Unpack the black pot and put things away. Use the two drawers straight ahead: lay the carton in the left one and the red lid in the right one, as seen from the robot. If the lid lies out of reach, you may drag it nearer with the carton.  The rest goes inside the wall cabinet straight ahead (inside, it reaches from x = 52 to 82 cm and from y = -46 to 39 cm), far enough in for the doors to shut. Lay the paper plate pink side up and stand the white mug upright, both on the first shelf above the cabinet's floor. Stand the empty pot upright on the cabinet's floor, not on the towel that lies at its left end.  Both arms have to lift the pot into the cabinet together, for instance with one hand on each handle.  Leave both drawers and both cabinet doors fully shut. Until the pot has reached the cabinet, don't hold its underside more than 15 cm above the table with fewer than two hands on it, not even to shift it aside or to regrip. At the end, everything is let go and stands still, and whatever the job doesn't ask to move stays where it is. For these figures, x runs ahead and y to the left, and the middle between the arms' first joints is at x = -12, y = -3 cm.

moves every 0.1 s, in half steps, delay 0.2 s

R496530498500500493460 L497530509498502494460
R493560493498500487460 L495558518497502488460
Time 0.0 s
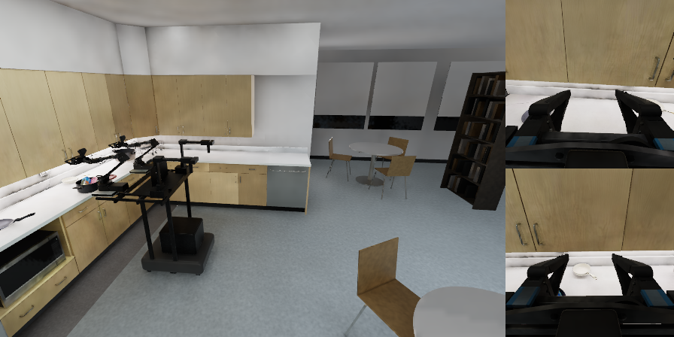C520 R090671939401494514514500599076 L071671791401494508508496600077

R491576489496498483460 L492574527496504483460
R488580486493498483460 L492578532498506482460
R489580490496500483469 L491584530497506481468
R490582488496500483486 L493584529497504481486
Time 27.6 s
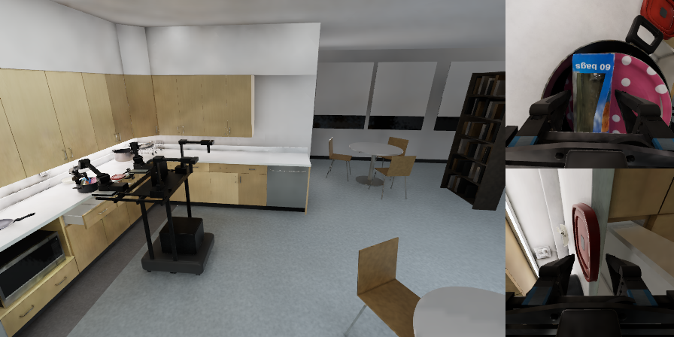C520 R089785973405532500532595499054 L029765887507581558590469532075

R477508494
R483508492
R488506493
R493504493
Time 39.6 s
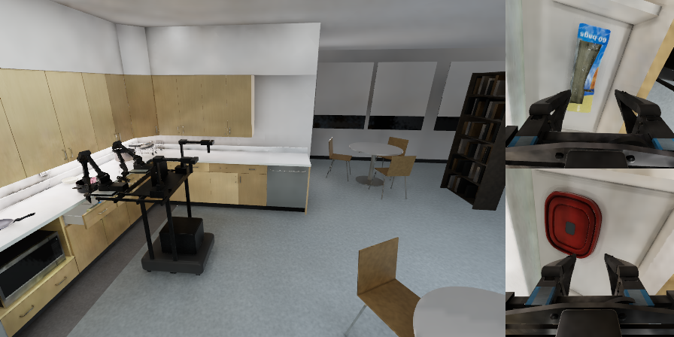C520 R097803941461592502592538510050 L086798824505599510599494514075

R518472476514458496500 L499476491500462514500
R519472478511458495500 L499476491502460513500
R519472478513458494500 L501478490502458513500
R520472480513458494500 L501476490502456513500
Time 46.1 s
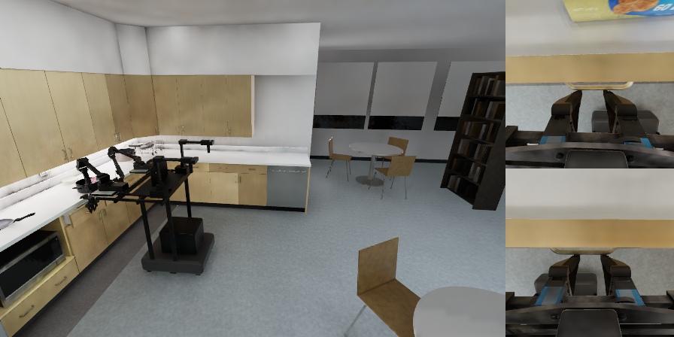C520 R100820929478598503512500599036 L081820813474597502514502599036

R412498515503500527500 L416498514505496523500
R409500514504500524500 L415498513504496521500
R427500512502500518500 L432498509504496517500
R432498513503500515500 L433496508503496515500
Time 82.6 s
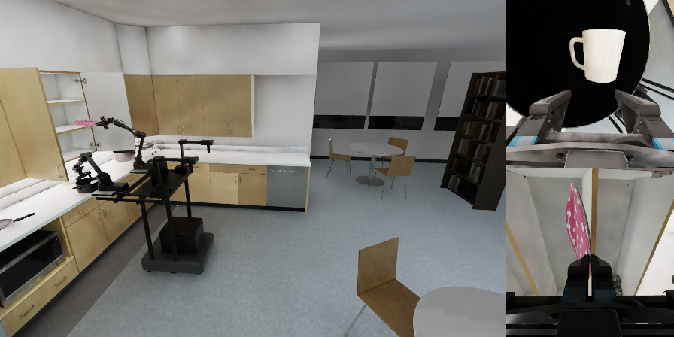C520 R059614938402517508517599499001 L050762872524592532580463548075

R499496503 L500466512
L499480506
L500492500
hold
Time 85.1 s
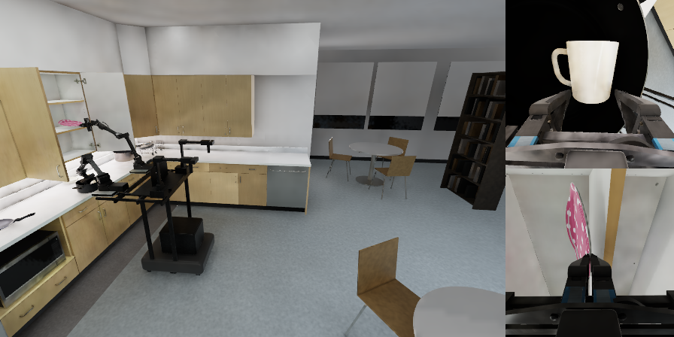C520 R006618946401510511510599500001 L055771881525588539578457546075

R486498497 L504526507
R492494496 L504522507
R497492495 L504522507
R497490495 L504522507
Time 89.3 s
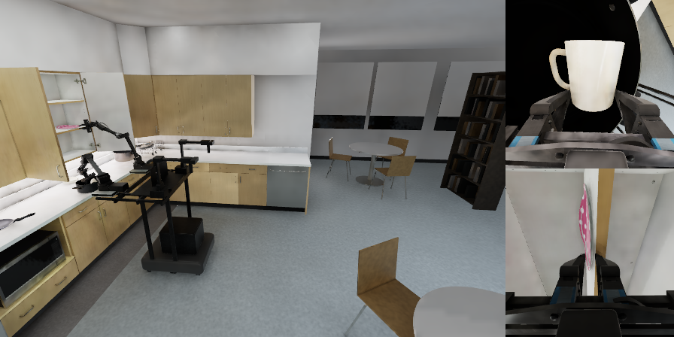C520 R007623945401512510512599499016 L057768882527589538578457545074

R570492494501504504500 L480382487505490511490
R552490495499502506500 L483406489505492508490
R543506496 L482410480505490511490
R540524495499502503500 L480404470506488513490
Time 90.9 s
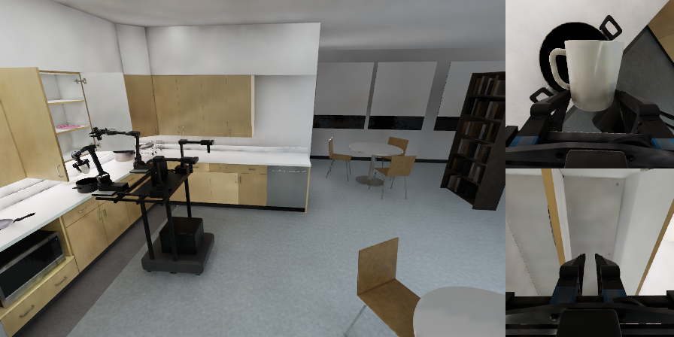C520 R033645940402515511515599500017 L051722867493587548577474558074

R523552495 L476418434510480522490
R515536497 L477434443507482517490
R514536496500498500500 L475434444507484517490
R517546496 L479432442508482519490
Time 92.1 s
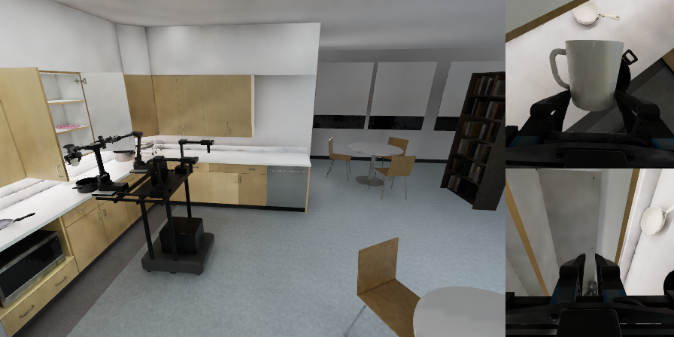C520 R043670936402518507518598501017 L044695845459576551568489573073

R516560502 L470422440509478521490
R509542503 L474436450507482517490
R509544503500500500500 L473432451508482519490
R511556502499498498500 L471424452509480521490
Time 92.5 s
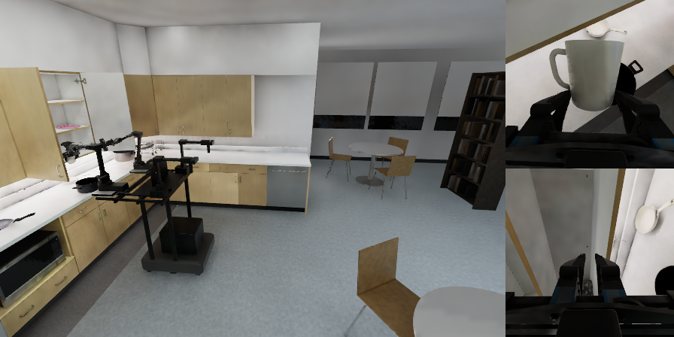C520 R046678936402518506518598501017 L041686839449570549563492577073

R513570501 L467410445508478523490
R505558504 L470424450508482519490
R504556507498500497500 L469422453508482519490
R506564506 L468414454508480523490
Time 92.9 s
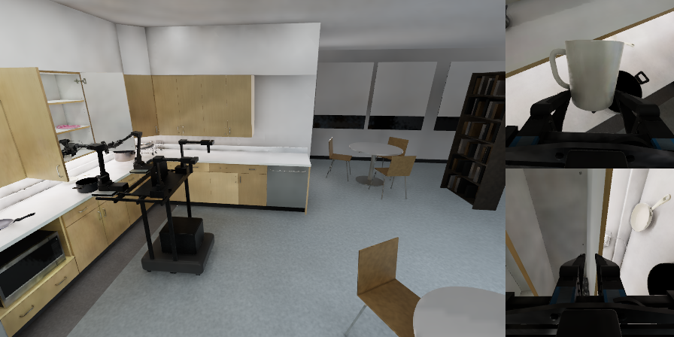C520 R049686934402518504518598501017 L037677834439564547557495582073

R509574506498498497500 L463400448510478527490
R506558506 L470418455507482522490
R506558506 L470420455509482521490
R506566506498500497500 L466412455508482523490
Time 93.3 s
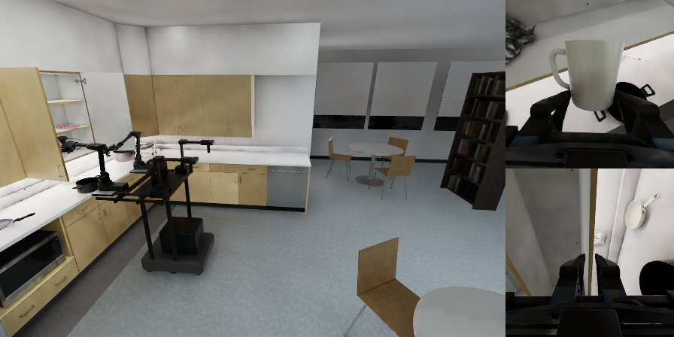C520 R050695934402519503519598501017 L033668829430557543551498586073

R509576506 L463398450509478525490
R507556507 L471416457507482522490
R507556507501502497500 L470420458506482520490
R509564506 L466414455507482522490
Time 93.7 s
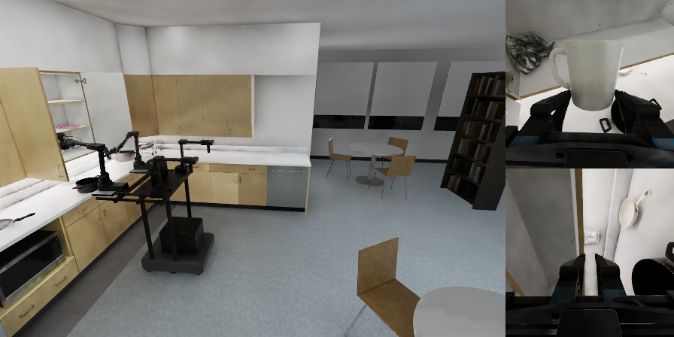C520 R052704933402520501520598500017 L029657825422548539545499590073

R511574505499502496500 L460402450509480525490
R509556503 L467430457508482519490
R509558503 L466432455507482517490
R510566501499500496500 L463426458506482520490
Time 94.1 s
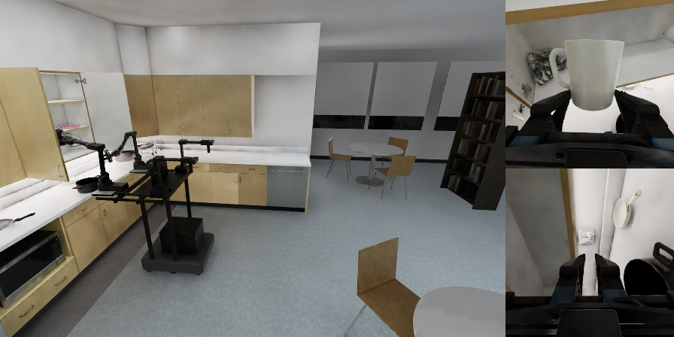C520 R053712933402521502521598501017 L024645821415539535538500593073

R513576501 L458412451506480524490
R510558501 L469432456506482520490
R513556501 L469432456505482518490
R513562498499500496500 L466422455506482520490
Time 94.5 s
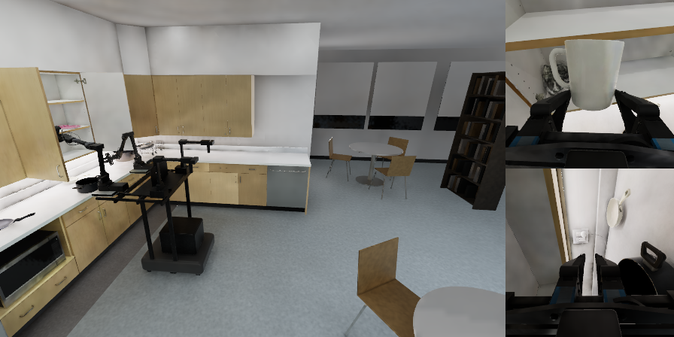C520 R055721933402522501522598500017 L019635817409530529531500595073

R513570498 L463414450505480523490
R512556500 L470430455506484520490
R512550500 L477436458505484518490
R512546500 L479442461505486516490
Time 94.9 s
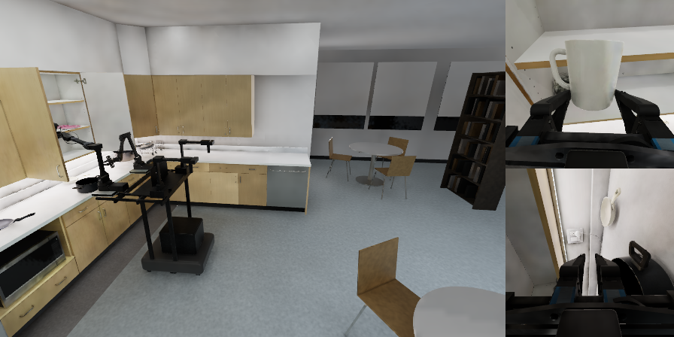C520 R056730932403523501523597500017 L014626813405521523523500597073

R512542500501498497500 L480444463503486515490
R510538501 L483450463503488515490
R511534502 L486456464503488512490
R511528505 L488462467502490511490
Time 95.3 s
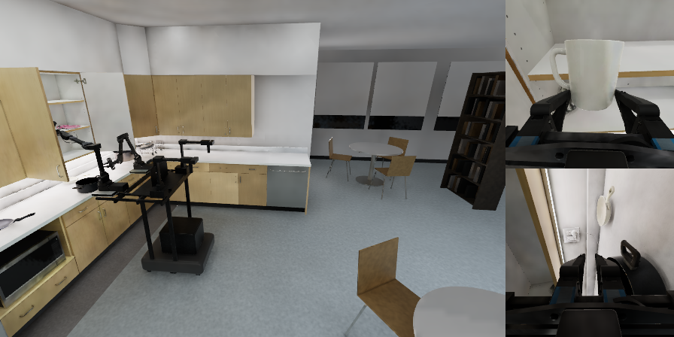C520 R057736931403524500524597501017 L011619811403514518518499598073

R509526506 L492464469502490511490
R509524506 L491466468501490509490
R511526505 L492466469504492509490
R509524506 L493466471504492509490
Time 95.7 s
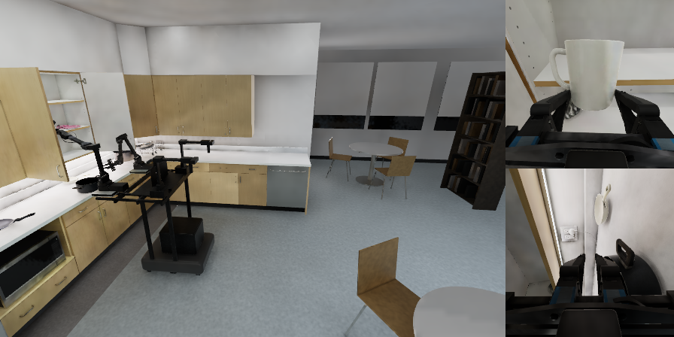C520 R058739931403524499524597501017 L009615809402511515515499599073

R507520507 L495472470503492508490
R506514506 L497476473502494506490
R506510506 L498478475502494506490
R506510506 L498482475501494504490
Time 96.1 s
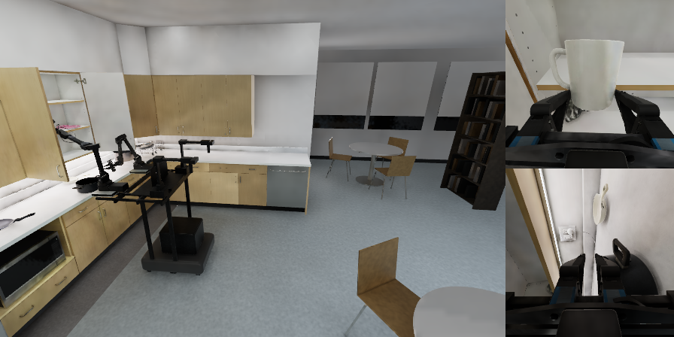C520 R058741931403524499524597501017 L008613809401509514514498599073

R506510506 L500484474501494504490
R504510507 L501482476502494506490
R504508507 L500488481501496504490
R503504505 L503488486
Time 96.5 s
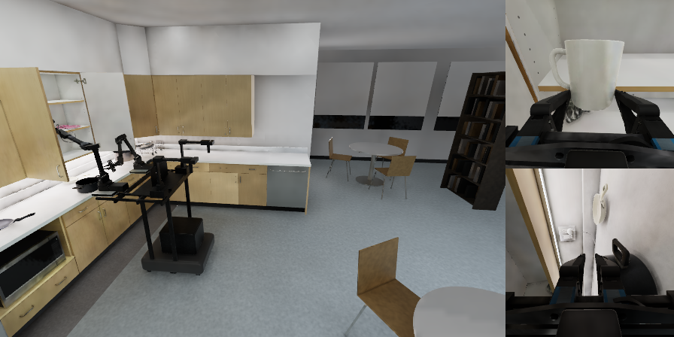C520 R059742931403524499524597501017 L008612807401508513513498599073

R503504505 L503492493
L503492498
L503494501
L503496501
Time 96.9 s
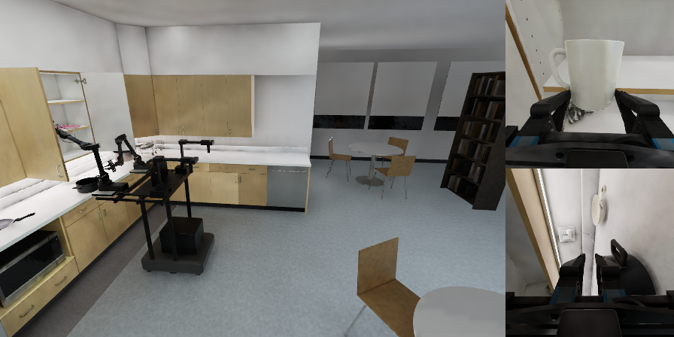C520 R059742931403524499524597501017 L007612805401507512512498599073

L503496501
L502496499
L503496501
hold
hold
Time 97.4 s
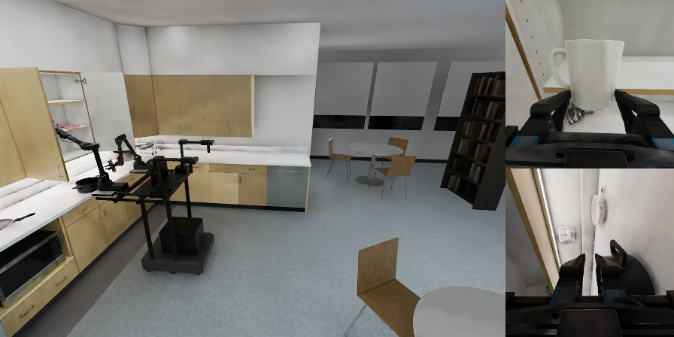C520 R059742932403525499525597501017 L007611805401507512512498599073

hold
R502500499499500498540 L472502504501500504490
R500498500499500498540 L443504509501500509490
R500498500500500500531 L431514512501500509490
R498496501498500501511 L419524512501500509490
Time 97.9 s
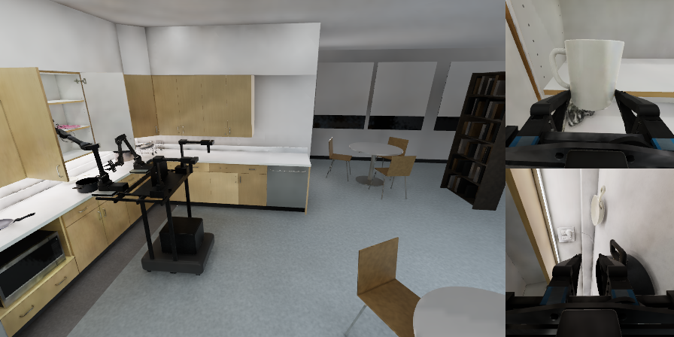C520 R059743932403525499525597501039 L006609806401504512512498599073

R497494499 L413524509501500509490
L423520510501500509490
L427524510502500506490
R497496499 L435524507502498506490
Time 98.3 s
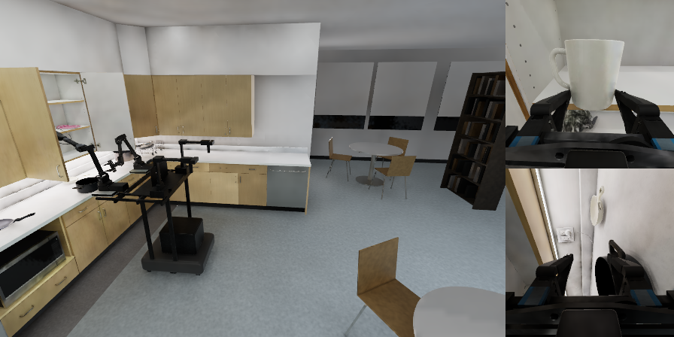C520 R059743932403526500526597501060 L000611808401497512512498599073

L442524507502500506490
R497496499 L454526506
R497496499 L463526505
L469522501
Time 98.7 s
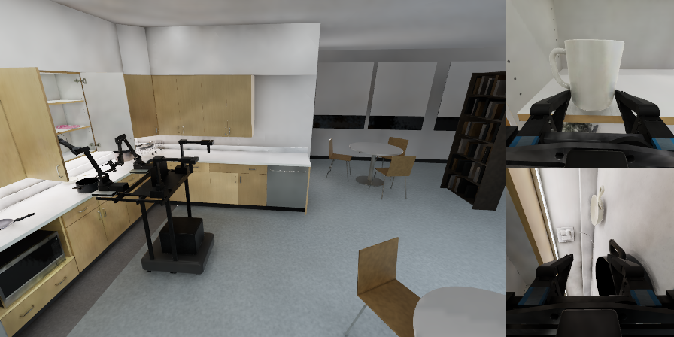C520 R059743932403525499525597500060 L000614809401493512512498599073

L478520500
L483520499
L483520499
L482522502
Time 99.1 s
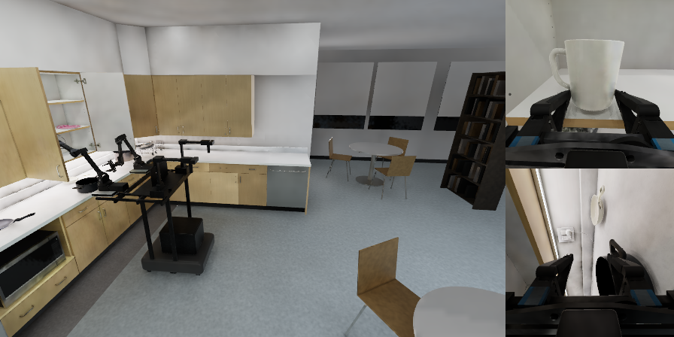C520 R059743932403525499525597500060 L000616810401492512513498599073

L482522502
L483522499
L488516500
L492510498
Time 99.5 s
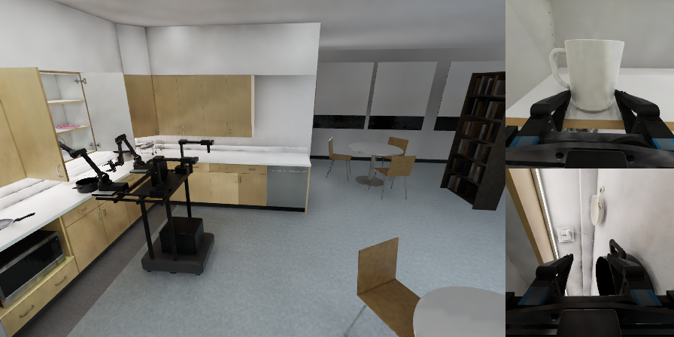C520 R059743932403525499525597500060 L000618810401492512512498599073

L496508501
L496510498
L497508499
L496510501
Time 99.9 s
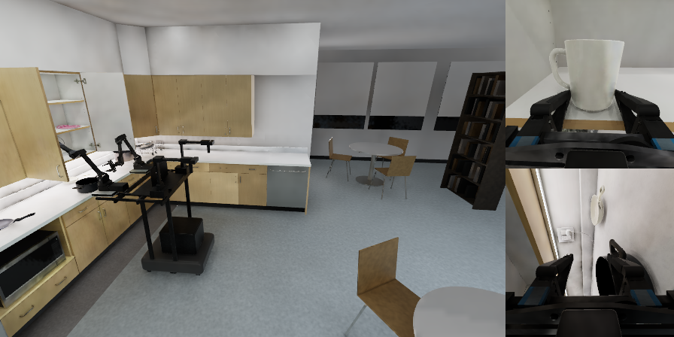C520 R059743932403525499525597500060 L000619810401492512512498599073

L497508499
L497508499
L497508499
L497508499
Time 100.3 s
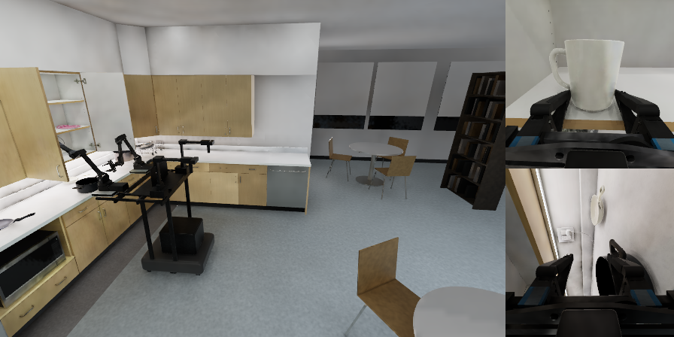C520 R059743932403525499525597500060 L000619810401492512512498599073

L497508499
L498506497
L497508499
L497508499
L496506498
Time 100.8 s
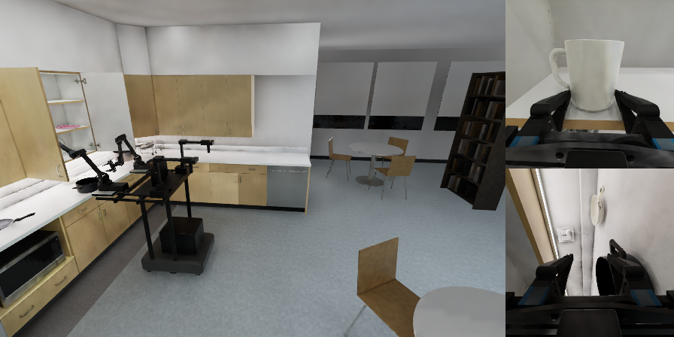C520 R059743932403525499525597500060 L000619810401491512512498599073

L497506499
L497506499
hold
L497504499
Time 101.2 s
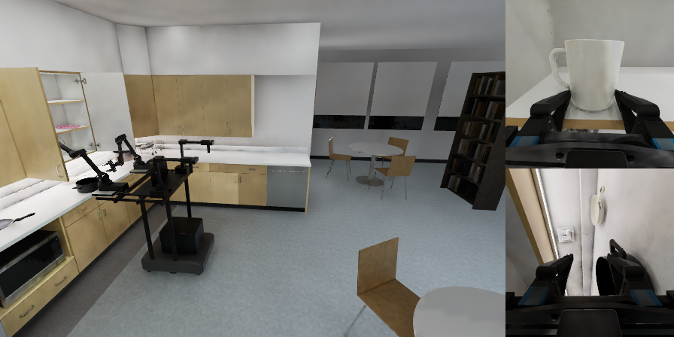C520 R059743932403525499525597500060 L000619810401492512512498599073

hold
L497504499
L497504499
L497504499
L497504499
L497506499
L498504501
L497504499500498500514
hold
L498504501
hold
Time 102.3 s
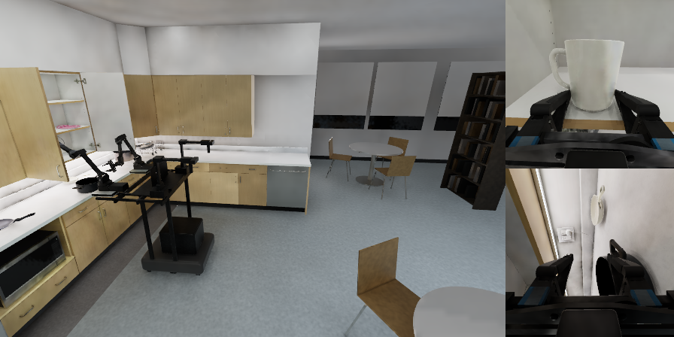C520 R059743932403525499525597500060 L000619810401492512512498599074

hold
L499504503
L499504503
L499504503
L511510502497506499500
L526510502497510499500
L544512495499510498500
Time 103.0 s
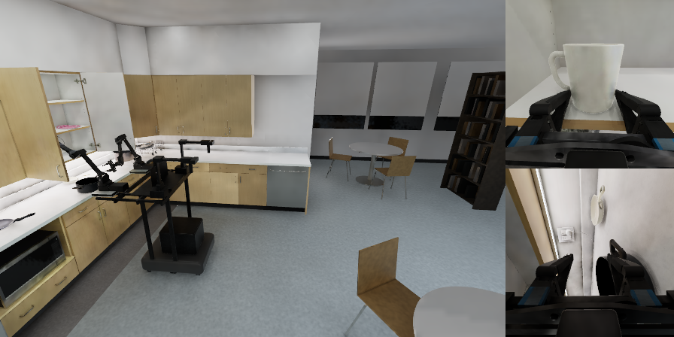C520 R059743932403525499525597500060 L000619810401491512512499599075

L558510493500508500500
L573504490503504501500
L580504491
L583502491506500498500
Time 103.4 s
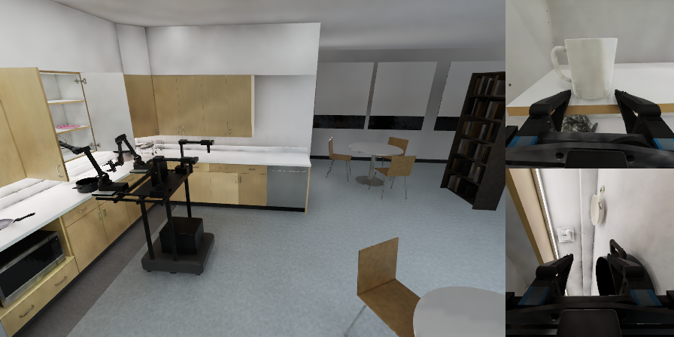C520 R059743932403525499525597500060 L000621809402492517517500599075

L578514499515500497500
L577516504522502497500
L569520514522502497500
L562528521525504498500
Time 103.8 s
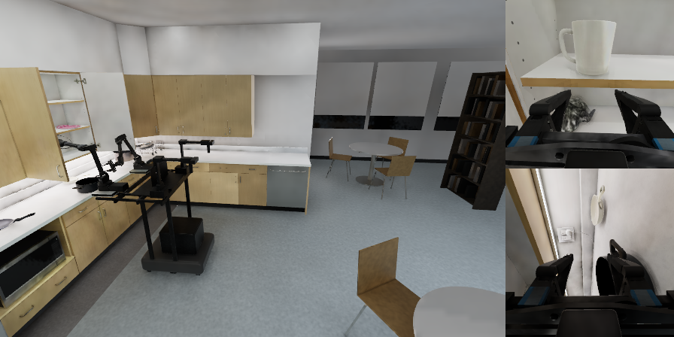C520 R059743932403525499525597500060 L000628807401496516516493598075

L558536526527504497500
L554534527527504497500
L553536525527502497500
L554538524529502497500
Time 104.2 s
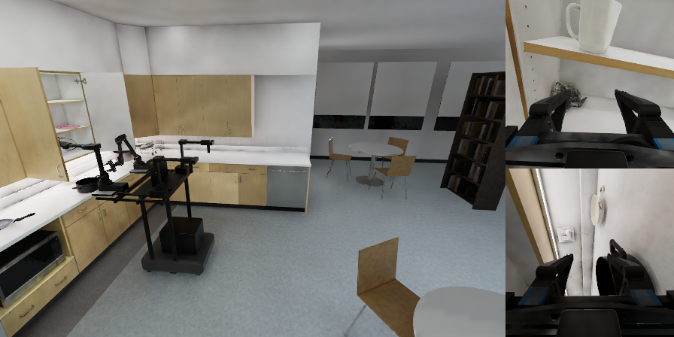C520 R059743932403525499525597500060 L005637808401499516516477596075

L551540526528502499500
L549544528528502496500
L547548524527502494500
L544548524526502495500
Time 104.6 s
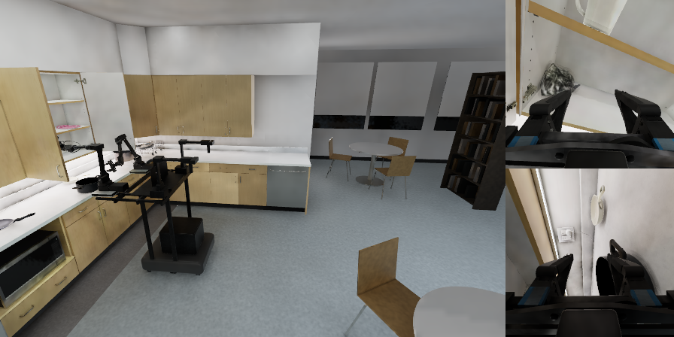C520 R059743932403525499525597500060 L013647811401501516514460590075

L544552526526500495500
L544552526524498494500
L542556527526498492500
L538558525523498492500
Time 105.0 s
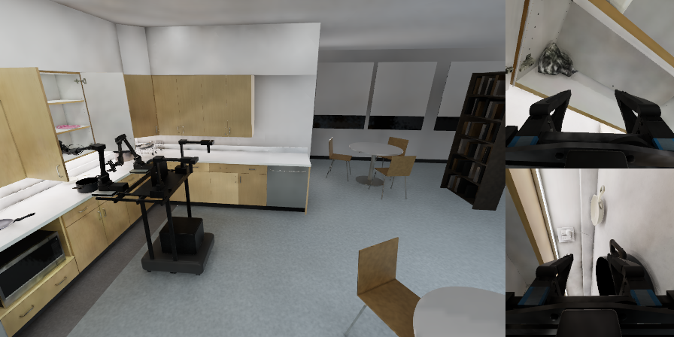C520 R059743932403525499525597500060 L020659814401504515510444582075

L535562525523496492500
L534562523522496490500
L524538518516498495500
L522538519514498496500
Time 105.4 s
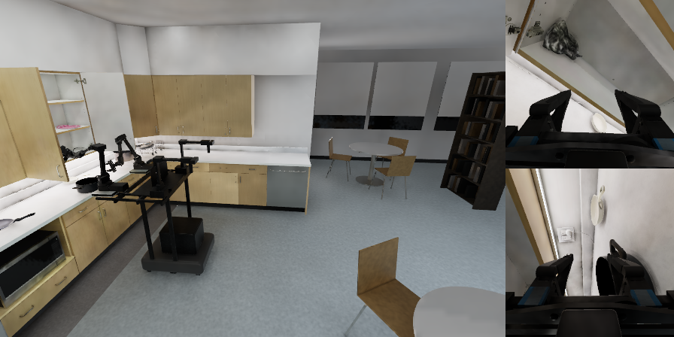C520 R059743932403525499525597500060 L027671816401509513503431573075

L524550518517496493500
L527566523521496491500
L519550521513498494500
L516554521511500495500
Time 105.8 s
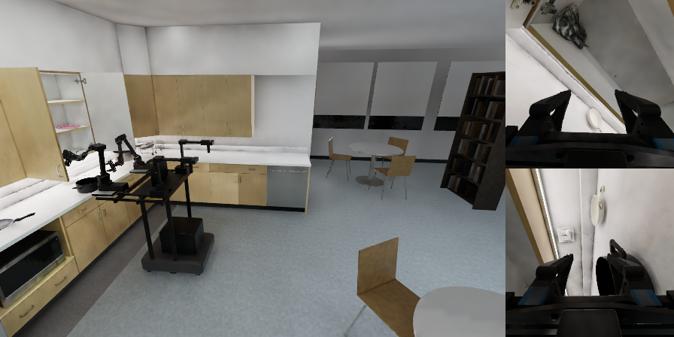C520 R059743932403525499525597500060 L031681818402513511497423564075

L518562520516500495500
L521574525519500492500
L514550522511502495500
L513552523511504495500
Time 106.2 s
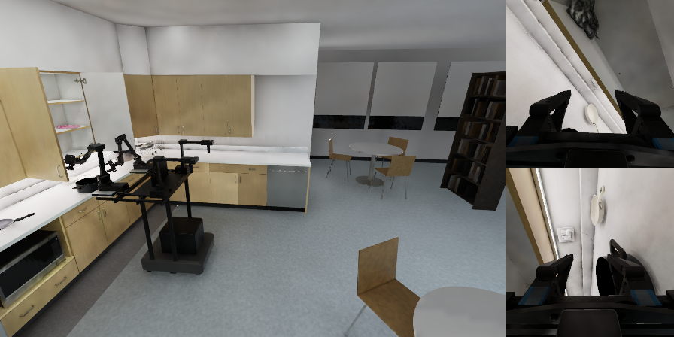C520 R059743932403525499525597500060 L035691819402517510491416553075

L514564522516504495500
L518576527520504494500
L514554524511504498500
L513554523511504498500
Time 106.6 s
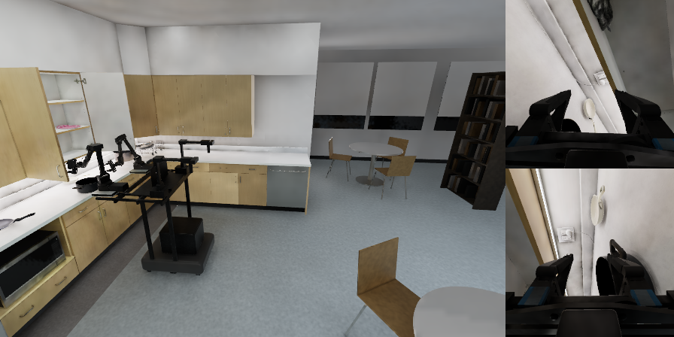C520 R059743932403525499525597500060 L037702821403520512487410542075

L514564524516504495500
L518576527519504492500
L514552524512504497500
L515554523512504497500
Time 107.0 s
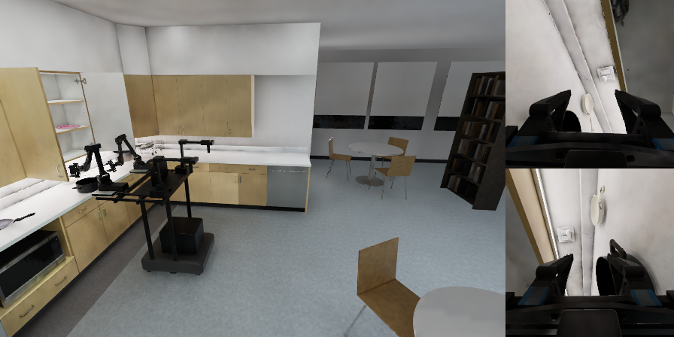C520 R059743932403525499525597500060 L040713823404522514483407531075

L516564525517504496500
L518572524517502493500
L516554521512504497500
L513544520511504498500
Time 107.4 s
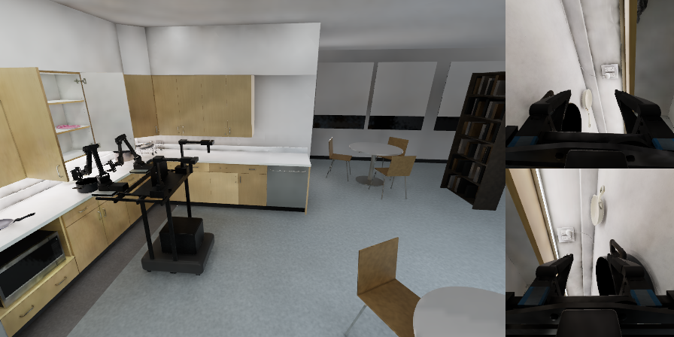C520 R059743932403525499525597500060 L042724825404524516479404520075

L512540518511504498500
L512538518508504497500
L512534518505504497500
L510528515504504499500
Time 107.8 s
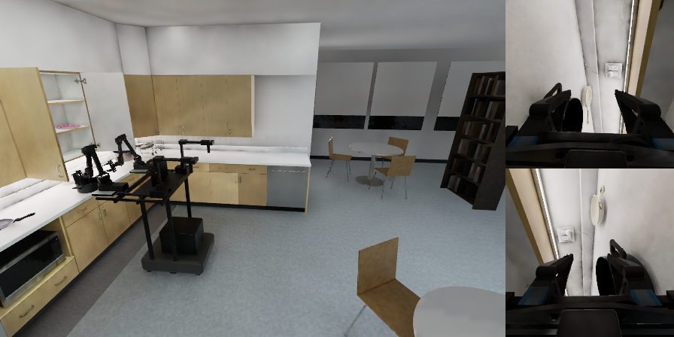C520 R059743932403525499525597500060 L044732827405525518477403511075

L508522516504504499500
L507516514
L507516514503504501500
L507514514503504501500
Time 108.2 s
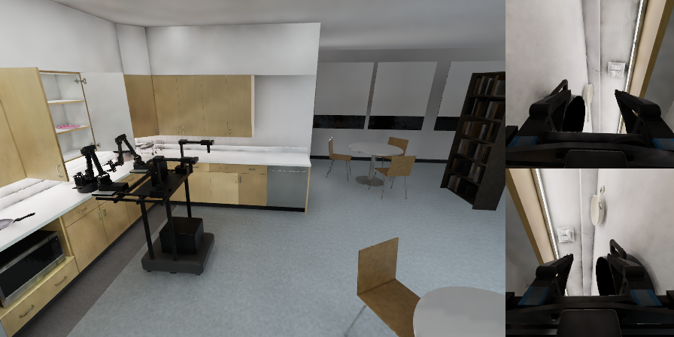C520 R059743932403525499525597500060 L045737827405526519475403507075

L507514514503504501500
L505508516
L504504514
L503500512
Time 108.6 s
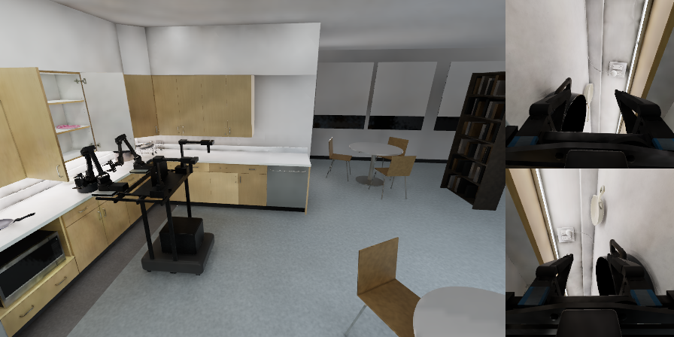C520 R059743932403525499525597500060 L045740828406526520474404504075

L502498513
L502498511
L503498512
L501496509
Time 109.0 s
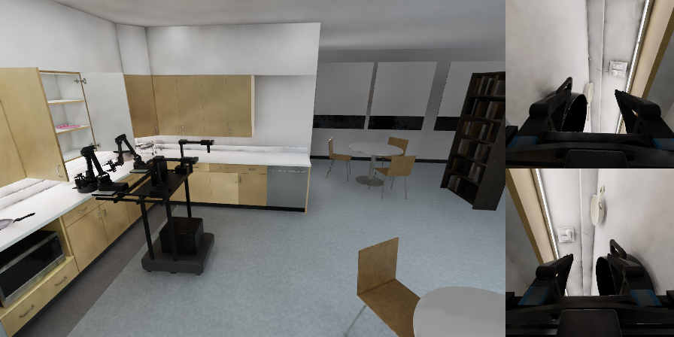C520 R059743932403525499525597500060 L046741828406526521474404504075

L502500506
L498498504
hold
hold
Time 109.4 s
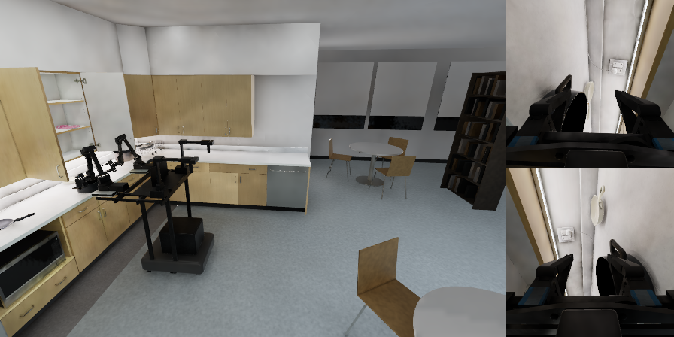C520 R059743932403525499525597500060 L046740829406526522474403505075

hold
hold
R484522513502504506491 L481522493502494506475
R464540526503510515491 L463544488503488515475
